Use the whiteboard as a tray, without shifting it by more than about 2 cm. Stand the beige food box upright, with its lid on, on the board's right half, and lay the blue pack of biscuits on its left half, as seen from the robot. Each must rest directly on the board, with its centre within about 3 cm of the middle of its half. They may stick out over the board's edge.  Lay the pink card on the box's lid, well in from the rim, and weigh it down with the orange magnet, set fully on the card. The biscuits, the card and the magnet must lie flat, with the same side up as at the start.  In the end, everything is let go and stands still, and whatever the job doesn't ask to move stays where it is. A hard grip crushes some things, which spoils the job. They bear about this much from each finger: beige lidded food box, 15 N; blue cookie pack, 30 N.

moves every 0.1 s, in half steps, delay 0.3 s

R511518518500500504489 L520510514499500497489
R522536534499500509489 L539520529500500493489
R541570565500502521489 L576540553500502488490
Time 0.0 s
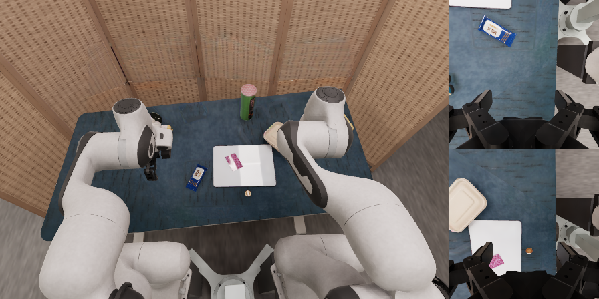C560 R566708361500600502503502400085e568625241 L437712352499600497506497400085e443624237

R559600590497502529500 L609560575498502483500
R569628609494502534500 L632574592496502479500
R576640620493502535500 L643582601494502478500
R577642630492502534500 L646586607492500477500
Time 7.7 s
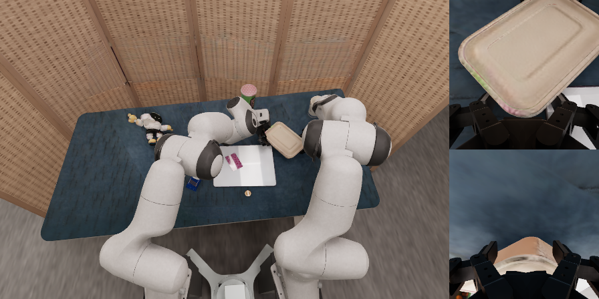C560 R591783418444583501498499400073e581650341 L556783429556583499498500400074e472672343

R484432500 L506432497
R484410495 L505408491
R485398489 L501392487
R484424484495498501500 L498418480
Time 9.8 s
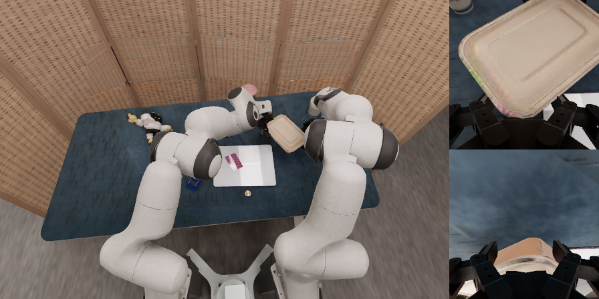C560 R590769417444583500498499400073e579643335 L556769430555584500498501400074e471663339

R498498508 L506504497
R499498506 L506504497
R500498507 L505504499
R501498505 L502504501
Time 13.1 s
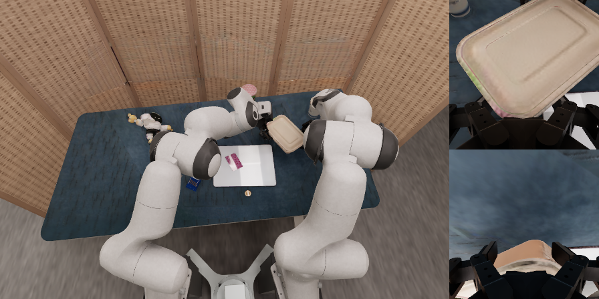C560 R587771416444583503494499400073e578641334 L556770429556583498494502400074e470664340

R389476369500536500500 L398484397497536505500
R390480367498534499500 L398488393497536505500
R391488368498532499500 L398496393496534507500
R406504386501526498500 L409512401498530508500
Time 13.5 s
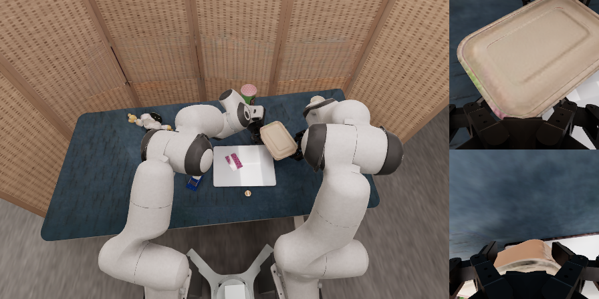C560 R575772404445583512478500402073e574633325 L547772423557582489479502402074e464660340

R420518403501520498500 L420526415498526508500
R453528434501510498500 L437536436498516508500
R479534460 L449540457498510508500
R499532481502500501511 L456536477499504509511
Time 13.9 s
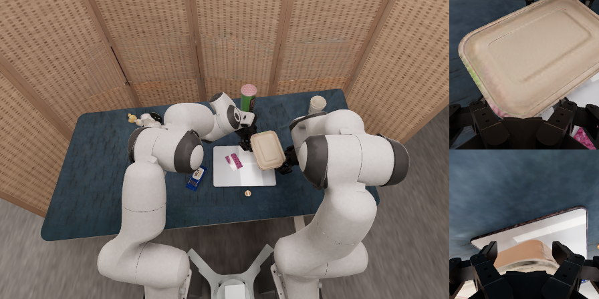C560 R560773387448583522460499408073e569626314 L536773412555581480463502407074e459654338

R509536492502498501511 L459536490499502509511
R512534495500498500511 L460534498500500507510
R513532498 L460534502502500508500
R514524504 L460526505502498508500
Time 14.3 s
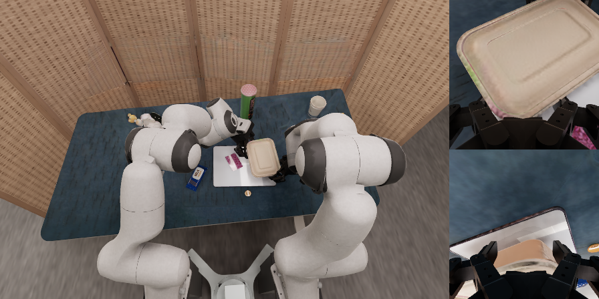C560 R555777380450583524456499410079e567626313 L532778406554581475457501410080e457654338

R514516508 L464520507502498508500
R513510510 L465514508502498508500
R512506511 L465510508504498509500
R511506509 L467510509504498509500
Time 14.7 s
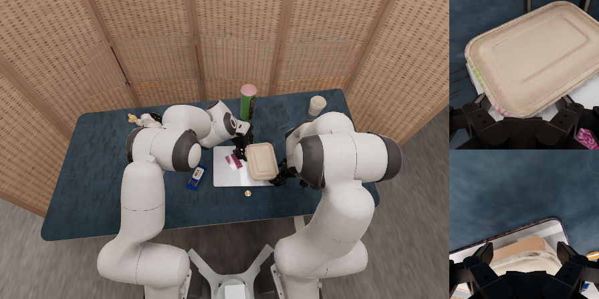C560 R555781379450583523456498410084e567627316 L532781405553581474457500410085e457655339

R509506508 L467510509504498509500
R507506504 L469510505502498508500
R501504503 L474508501500498507500
L481506496
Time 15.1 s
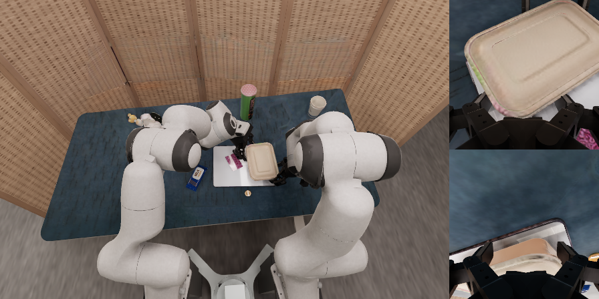C560 R556781380450583523457499410084e567628317 L531781406553581475457501410085e457655339

R496498500 L491502495
R496498500 L499498495
R498496499 L502496497
L504494498
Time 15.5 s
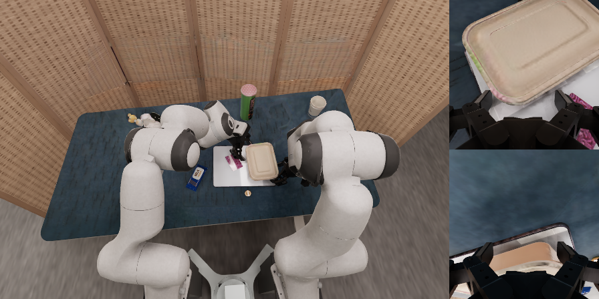C560 R557782380450583523457499410084e567628318 L527783407551583476457501410085e456656339

L504494498
L504494498
L504494498
L501496498
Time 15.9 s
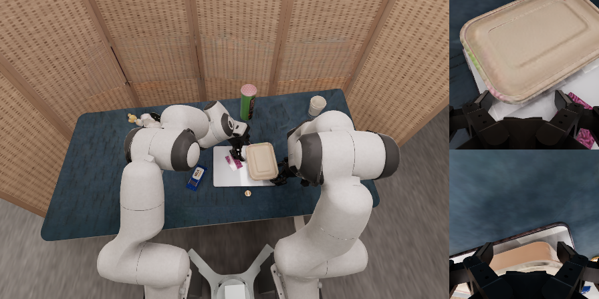C560 R557782380449583523457499410084e567628318 L527783406551583476458500409085e456655339

hold
hold
hold
hold
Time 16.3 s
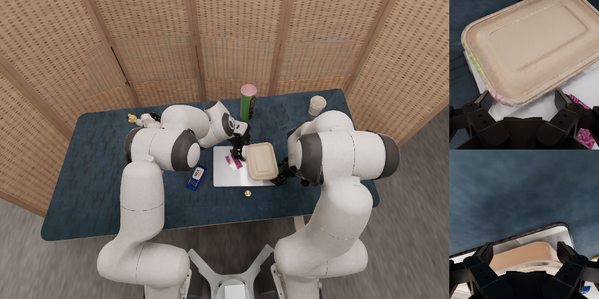C560 R557782380449583523457499410084e567628318 L528783406551583476458500409085e456655339

hold
hold
hold
hold
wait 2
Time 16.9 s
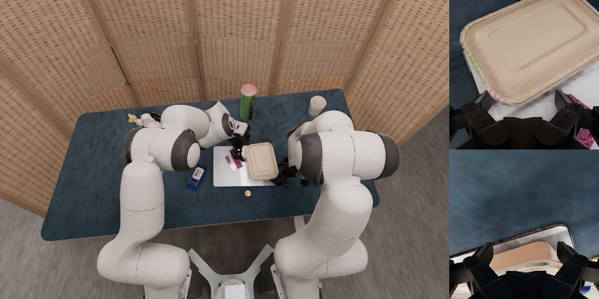C560 R557782380449583523457499410084e567628318 L527783406550583476458500409085e456655339

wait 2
R498500496
R499500495
R518496485 L485496510
R536492474 L468494519
R551456467 L454462527
R558420464 L446432529
R554386466495500488500 L443414527507512504500
R546364469490502473500 L439408522516520509500
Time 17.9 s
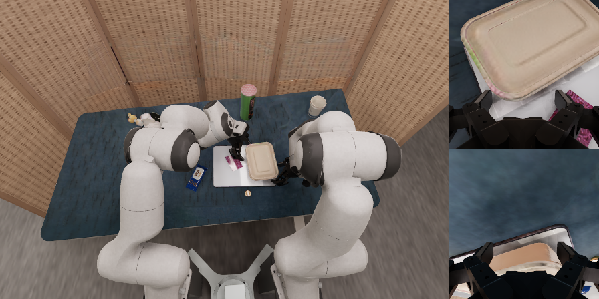C560 R558782380450583524457499410084e568628318 L526783407550583477458500409085e456655339

R528370475484504456500 L443430511523530516487
R515386481479504440500 L447456495526538522487
R505410487478504434500 L453484482531546527488
R502430492478502430500e469488410 L456502479531548530500
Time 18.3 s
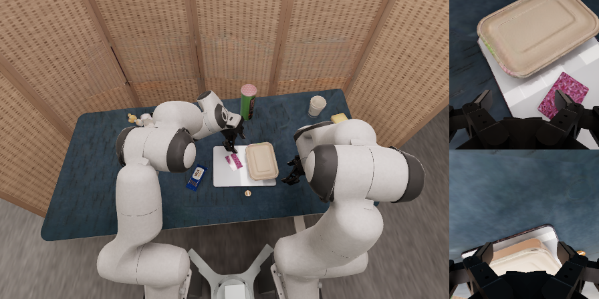C560 R568769375455588517459496409084e570621302 L517772413545587480455503411085e454649335

R508450498481502436500e469496445 L462514482532552532500
R513460501484504447500 L462518482533554535500
R511476504491504467500 L462518485528554535500
R512486511496504484500 L464516486526552536500
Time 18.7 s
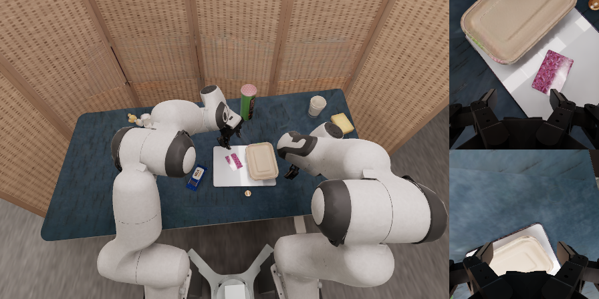C560 R568755372481598505459497409084e568617283 L510768413529595486437508423072e455643330

R513492514500502493500 L470512487518542529500
R511496513 L475510490513534521500
R508496514 L483506493506522513500
R504496514 L486506496503514506500
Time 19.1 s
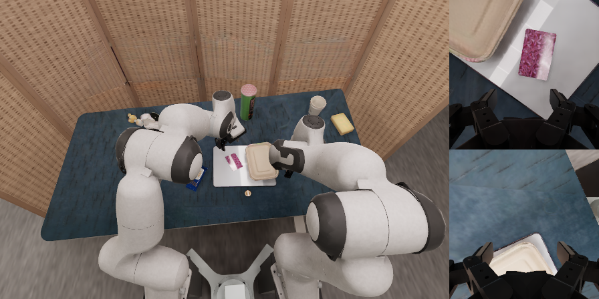C560 R569751371498600500458499409084e565617278 L505770411508600496419504442072e460640326

R502498513 L489504498502508504500
R498500511 L491504499502506501500
R499502506 L494504499502506501500
R500504504 L495504497500506500500
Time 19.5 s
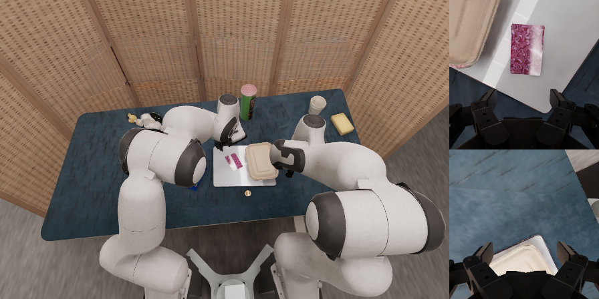C560 R570751372500600500457500410084e565617278 L503771410500600499413500450072e462639324

R501506503 L497502498
R501506503
R499506502
R499504502
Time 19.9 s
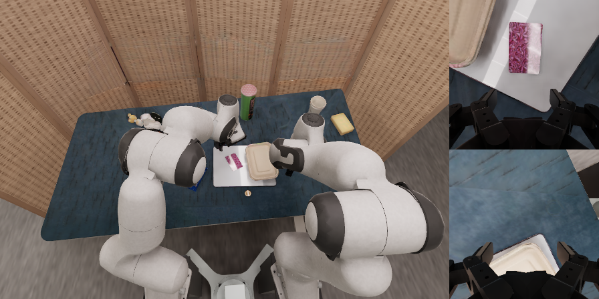C560 R570750373500600501457501410084e565617278 L503771410500600500413500451072e462639324

hold
hold
hold
hold
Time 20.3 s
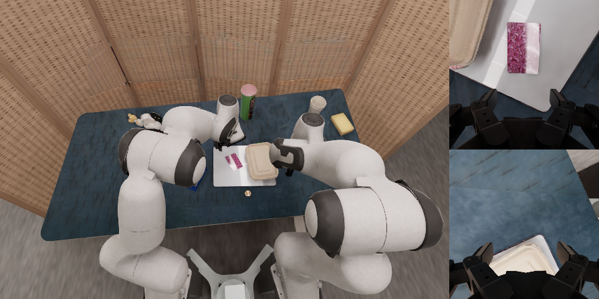C560 R570751373500600500457500410084e565617280 L502771410500600500412500452072e462639324

hold
L508514486
L516528472
L524542458500502500500
L529546454
L531546458
L528540468
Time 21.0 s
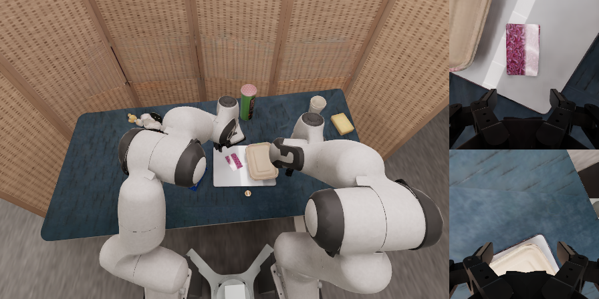C560 R570751373500600500457500410084e565617280 L503773408500600500412500453072e462639324

L523536481
L518536489
L515536495
L514536499
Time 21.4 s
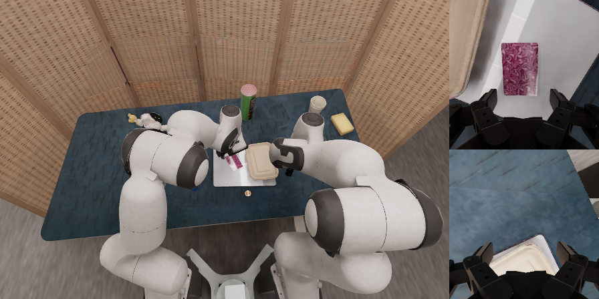C560 R570751373500600500457500410084e565617280 L505777402500600499410500455072e464639323

L514534499
L515534502
L514534504
L513532505
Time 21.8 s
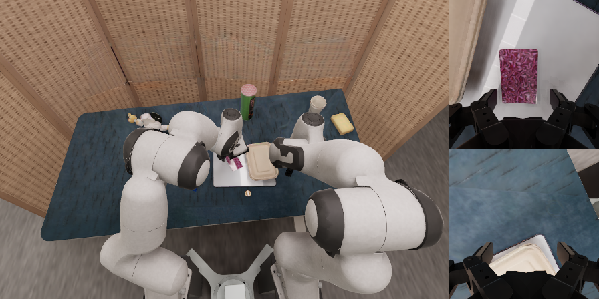C560 R570751373500600500457500410084e565617280 L506780400500600500410500456072e464640324

L513526505
L512522507
L512518507
L512518507
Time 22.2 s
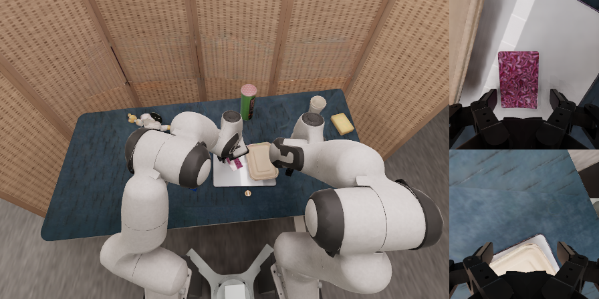C560 R570751373500600500457500410084e565617280 L506782399500600499410500456072e465641325

L512518507
L512516507
L511512509
L507508511
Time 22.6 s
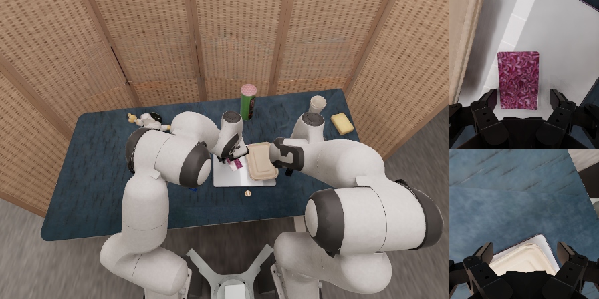C560 R570751373500600500457500410084e565617280 L506783399500600500411500455072e465641325

L505502512
L500498507
L498496503
L497496498
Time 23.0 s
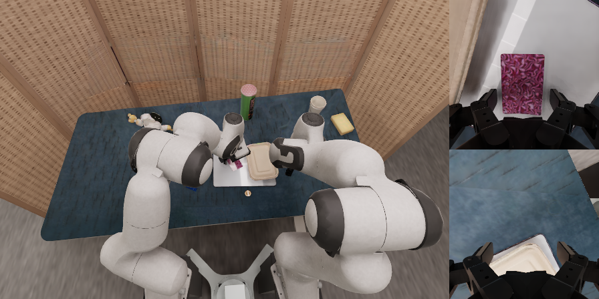C560 R570751373500600500457500410084e565617280 L508785399500600500412500453072e466643326

L495498497
L495498497
L495498497
L496498495
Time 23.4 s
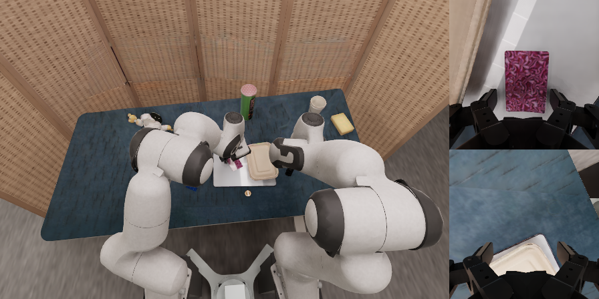C560 R570751373500600500457500410084e565617280 L508785401500600500412500453072e466643327

L496498495
L496498495
L498498496
L497496498
L498496499
L498496499
L498494499
L498494499500502500491
L498494499500502500491
L498494499500502500484
L499494497500502500493
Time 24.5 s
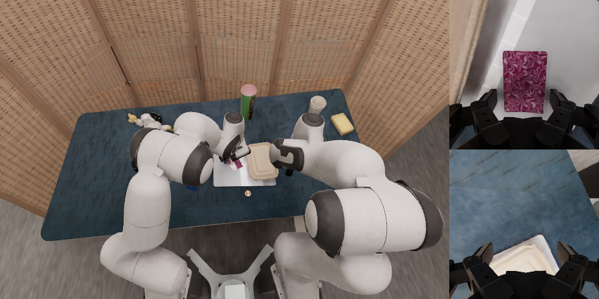C560 R570751373500600500457500410084e565617279 L508785400500600500412500453072e466643327

L499496497500502500490
L498498496
L498482496
L498468496
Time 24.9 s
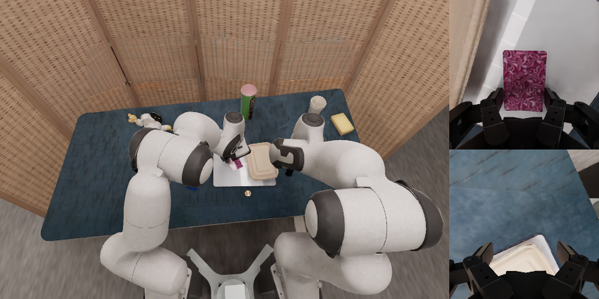C560 R570751373500600500457500410084e565617279 L508785400500600500411500453056e466643326

L499464497
L499460497
L499464495
L500470493
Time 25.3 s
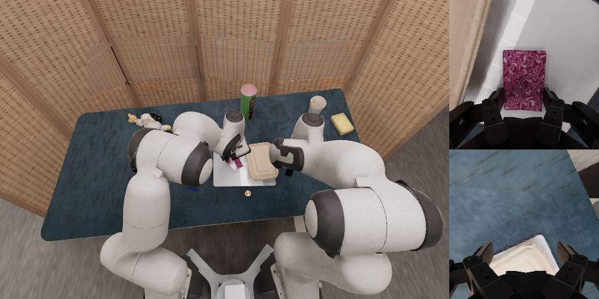C560 R570751373500600500457500410084e565617279 L508783401499600500411499454053e466642326

L501474491
L502478489
L502478489
L502480489
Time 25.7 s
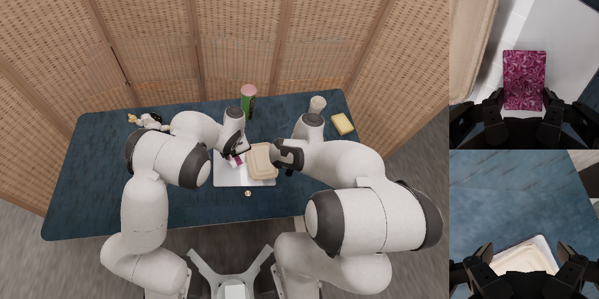C560 R570751373500600500457500410084e565617279 L508778401499600500411499453053e465640323

L503484490
L503488490
L503494490
L503496490
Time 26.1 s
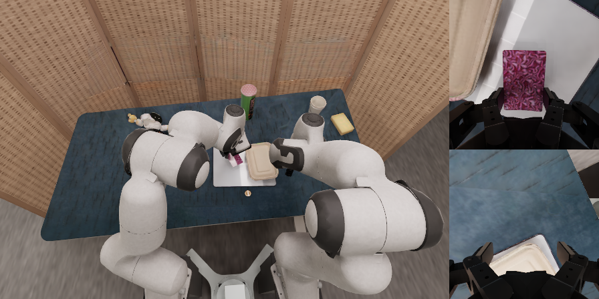C560 R570751373500600500457500410084e565617279 L507775401498600500411499454053e464638322

L503498490
L503498490
L503498490
L503498495
L502498497
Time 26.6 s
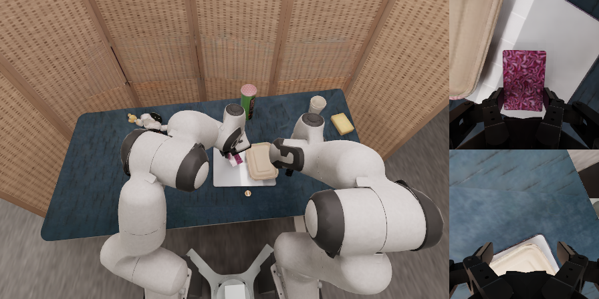C560 R570751373500600500457500410084e565617279 L507774401498600500411499454053e464638321

hold
hold
L504502500
L504502500
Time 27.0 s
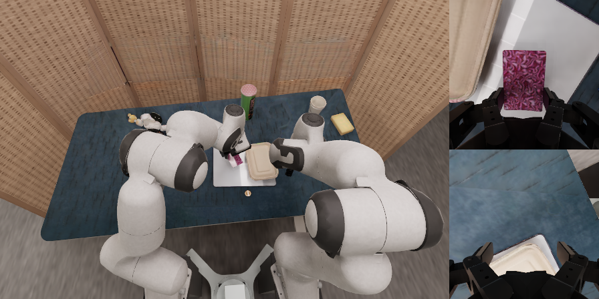C560 R570751373500600500457500410084e565617279 L507774400499600500411499454053e463637321

L503502502
L503502502
L502502504
hold
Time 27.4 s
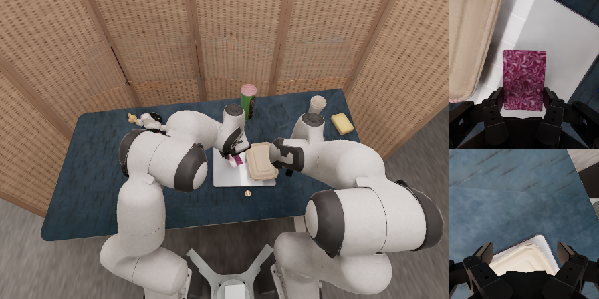C560 R570751373500600500457500410084e565617279 L507773400499600500411499454053e463637321

hold
hold
hold
L512478500500506500500
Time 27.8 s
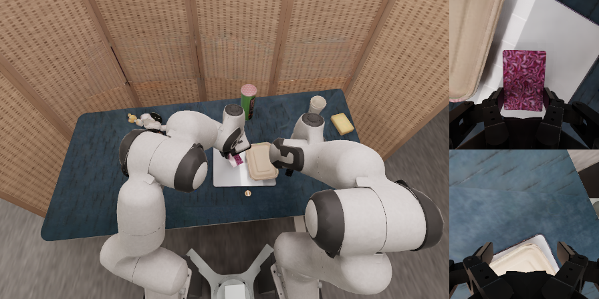C560 R570751373500600500457500410084e565617279 L508773400500600500411500454053e463637321

L524452498500512500500
L563424495500524500500
L596400490499534502500
L634416487499540502500
L658442487498544503500
L648492491499538506500
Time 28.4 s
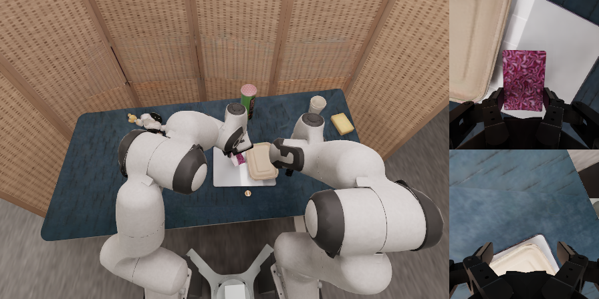C560 R570751373500600500457500410084e565617279 L512769400501600501408501461053e464636319

L629536496499534506500
L582568510499522509500
L541586521499514509500
L514576529499506509500
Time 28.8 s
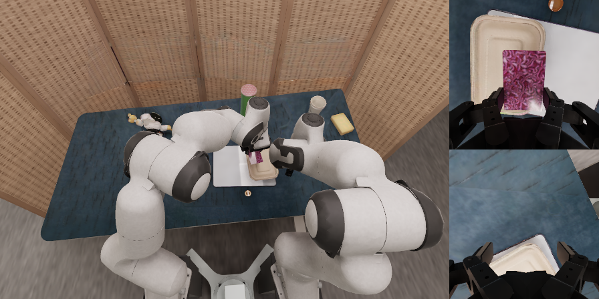C560 R570751373500600500457500410084e565617279 L534758395503600500402503480053e467635316

L502558533503504506500
L502538533503504506500
L501524531506504506500
L502514529506502506500
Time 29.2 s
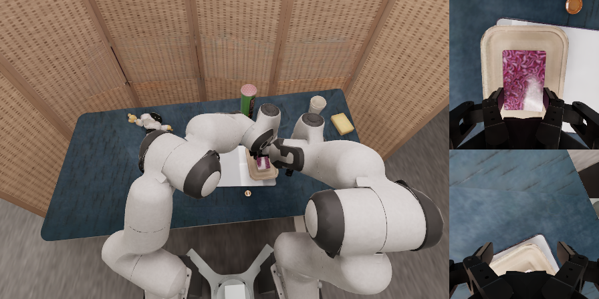C560 R570751373500600500457500410084e565617279 L542768393502600498401502486053e472641321

L501512526506502506500
L501510526506502506500
L499510525506502506500
L499510525506502506500
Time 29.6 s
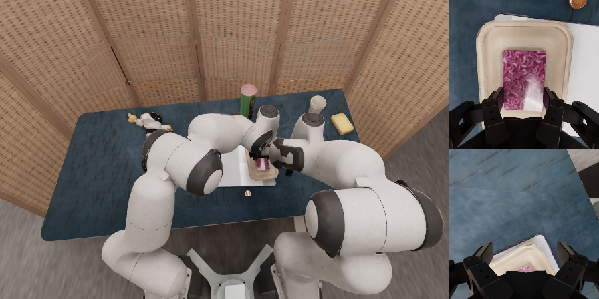C560 R570751373500600500457500410084e565617279 L542771394503600497401502487053e473643323

L499512525505502507500
L501510522504500505500
L504510514
L504506505
hold
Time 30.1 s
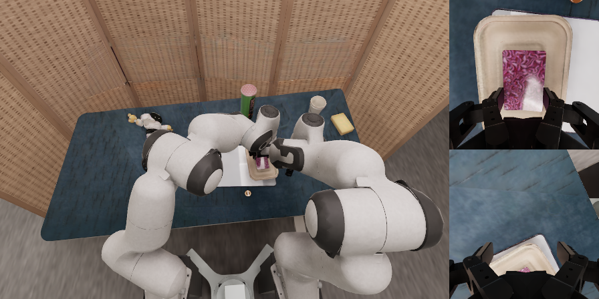C560 R570751373500600500457500410084e565617279 L541771396501600499401501489053e473644323

L502498497
L500494496
L498494496
L495496497
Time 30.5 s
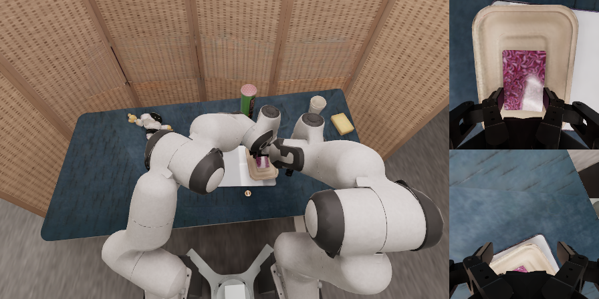C560 R570751373500600500457500410084e565617279 L542773397501600500401501488053e474645325

L495496497
L495496497
L497496498
L497496498
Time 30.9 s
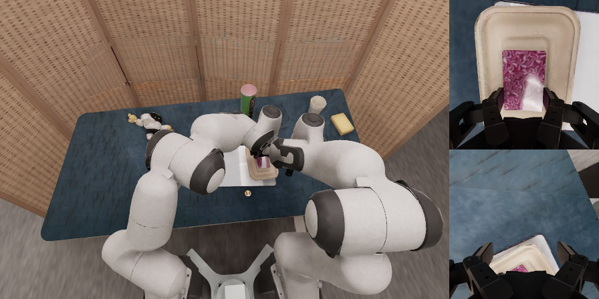C560 R570751373500600500457500410084e565617279 L543772397500600500401500488053e475646325

L497496498
L497494498500500500513
L497494498500500500513
L490474497500504500512
L484456495
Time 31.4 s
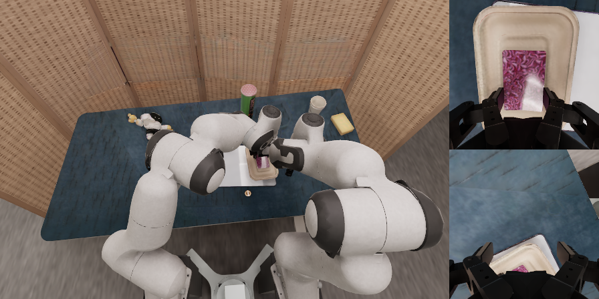C560 R570751373500600500457500410084e565617279 L542773397500600500401500487053e474645324

R479508497500506500465 L440454488500516500506
R457516494500512500465 L398460480500524500506
R420532486499522502466 L353476471498534499506
R389546480499530502480 L326488462498536499500
